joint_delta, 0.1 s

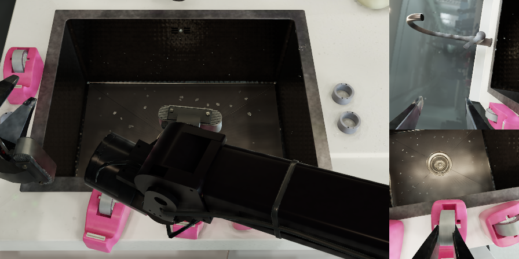R joints 61 106 91 -67 30 70, 251 -5 82, 48 -11 -87, -18 -98 3, 18. L joints 0 66 19 52 27 81, 344 218 170, 88 -47 6, -1 -14 -99, 51. Camera -22 -2 686, 51 -2 -86, -3 -100 1

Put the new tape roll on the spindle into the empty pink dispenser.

R500498480524503493486 L500500500500500500499
